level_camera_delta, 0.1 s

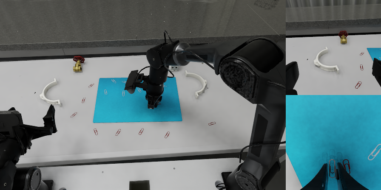R 39 564 436, 2 100 -1, 21 1 98, 9. L -313 446 316, -8 19 98, 100 4 7, 100. Camera 596, 0 76 64, 100 0 0

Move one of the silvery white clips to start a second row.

R488495486500488501491
